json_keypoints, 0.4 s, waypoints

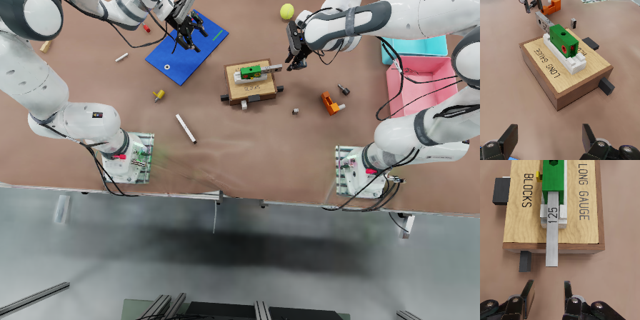R 385 -169 131, -8 33 -94, 97 23 0, 34. L 439 204 161, -21 -65 -73, -95 31 0, 73. Camera -246 9 1035, 22 1 -98, 6 -100 0
{"right": {"points": [393.7, -208.5, 243.9, 358.2, -175.3, 130.8, 411.0, -162.7, 131.0]}, "left": {"points": [464.9, 282.3, 248.7, 395.0, 218.6, 161.3, 483.7, 189.5, 161.5]}}

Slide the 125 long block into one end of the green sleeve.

{"right": {"points": [394.2, -206.0, 246.1, 358.5, -172.2, 133.4, 410.7, -159.6, 133.4]}, "left": {"points": [465.9, 281.8, 248.3, 395.7, 218.4, 160.8, 484.9, 189.0, 161.0]}}
